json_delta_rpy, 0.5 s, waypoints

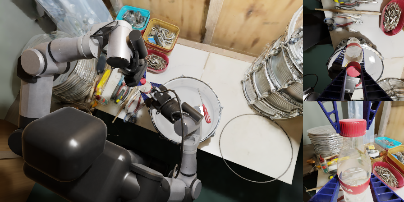R 366 -33 266, 37 91 -17, 93 -37 0, 55. L 364 -38 364, 0 0 -100, 100 -9 0, 32. Camera 155 -273 1078, 19 22 -96, 37 -92 -14

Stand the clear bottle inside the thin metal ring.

{"right": {"position": {"x": -0.4, "y": -0.2, "z": -0.9}, "rotation": {"roll": -0.1, "pitch": 0.1, "yaw": 0.0}, "grip": 0.13}, "left": {"position": {"x": -1.8, "y": -1.2, "z": 8.1}, "rotation": {"roll": 0.0, "pitch": 0.0, "yaw": 49.0}, "grip": 0.00}}
